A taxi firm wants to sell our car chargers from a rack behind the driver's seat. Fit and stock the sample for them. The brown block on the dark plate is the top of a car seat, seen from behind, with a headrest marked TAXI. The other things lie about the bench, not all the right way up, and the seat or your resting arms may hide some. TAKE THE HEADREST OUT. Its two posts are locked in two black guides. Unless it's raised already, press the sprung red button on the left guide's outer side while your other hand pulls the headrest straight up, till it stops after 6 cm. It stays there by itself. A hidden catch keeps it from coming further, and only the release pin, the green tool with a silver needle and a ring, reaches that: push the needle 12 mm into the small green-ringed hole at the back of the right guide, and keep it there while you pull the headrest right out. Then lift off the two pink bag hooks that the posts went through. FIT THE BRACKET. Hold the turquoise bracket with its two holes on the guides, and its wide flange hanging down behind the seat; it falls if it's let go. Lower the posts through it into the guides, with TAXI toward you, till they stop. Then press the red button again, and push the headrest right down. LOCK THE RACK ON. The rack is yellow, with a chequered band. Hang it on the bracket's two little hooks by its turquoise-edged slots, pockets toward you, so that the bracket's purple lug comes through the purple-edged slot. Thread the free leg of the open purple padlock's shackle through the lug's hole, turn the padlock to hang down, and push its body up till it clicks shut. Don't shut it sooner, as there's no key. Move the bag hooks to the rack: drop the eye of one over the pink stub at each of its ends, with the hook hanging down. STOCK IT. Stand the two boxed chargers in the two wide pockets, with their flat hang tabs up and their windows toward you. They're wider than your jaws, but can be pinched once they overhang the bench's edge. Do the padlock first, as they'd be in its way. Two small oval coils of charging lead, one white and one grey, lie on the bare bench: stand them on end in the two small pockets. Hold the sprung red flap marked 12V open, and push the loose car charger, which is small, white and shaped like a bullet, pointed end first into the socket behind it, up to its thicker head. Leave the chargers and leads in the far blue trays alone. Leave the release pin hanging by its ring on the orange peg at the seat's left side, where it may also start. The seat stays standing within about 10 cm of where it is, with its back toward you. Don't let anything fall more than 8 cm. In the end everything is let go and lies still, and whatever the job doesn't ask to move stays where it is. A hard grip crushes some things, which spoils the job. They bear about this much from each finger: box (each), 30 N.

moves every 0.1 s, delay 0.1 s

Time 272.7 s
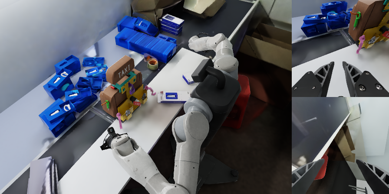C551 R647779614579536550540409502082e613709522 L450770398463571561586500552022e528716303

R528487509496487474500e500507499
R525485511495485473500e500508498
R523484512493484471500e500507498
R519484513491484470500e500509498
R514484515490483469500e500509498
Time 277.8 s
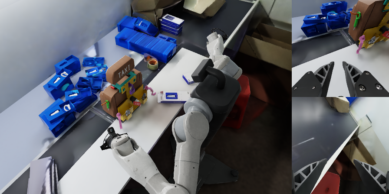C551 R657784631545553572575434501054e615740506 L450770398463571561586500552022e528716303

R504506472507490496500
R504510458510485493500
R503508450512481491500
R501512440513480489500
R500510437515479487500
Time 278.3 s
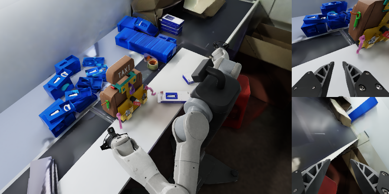C551 R655788610526532591564424508052e624759476 L450770398463571561586500552022e528716303

R496513435515478486500
R494513435514479485500
R490515436513479484500
R485517437512478484500
R482520439511477484500
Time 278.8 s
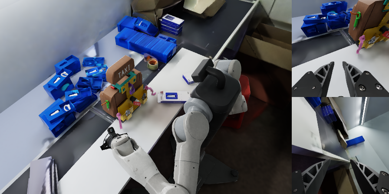C551 R648792578489501599537407505052e635760446 L450770398463571561586500552022e528716303

R480520441510477484500
R477521447507477484500
R475521452505477485500
R476518463503479488500
R477517470501482490500
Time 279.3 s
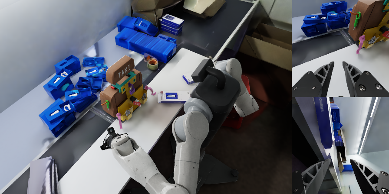C551 R634801552449495586510400500052e644753441 L450770398463571561586500552022e528716303

R480513479501485492500
R483511484500487494500
R489508490500491496500
R494505494500495498500
R497503498
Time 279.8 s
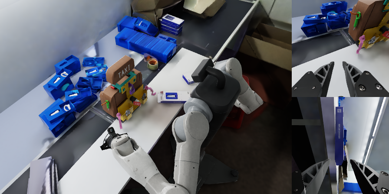C551 R627806544432499574501400500052e648750445 L450770398463571561586500552022e528716303

hold
hold
hold
R497500504
R494500506
R486498513
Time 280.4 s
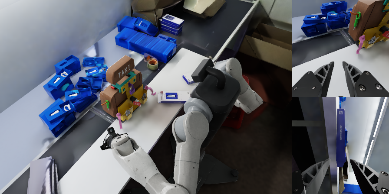C551 R626806545432500573500400500052e648751446 L450770398463571561586500552022e528716303

R481497519500499500500
R480496521
R483497519
R487498513
R492498508
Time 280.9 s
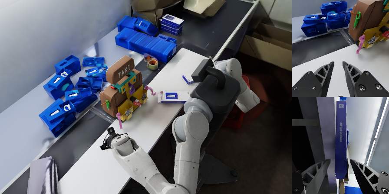C551 R617806553431501573500400501052e646753449 L450770398463571561586500552022e528716303

R496499504
R498499502
hold
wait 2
R499499501500500501493
R500499501500500501493
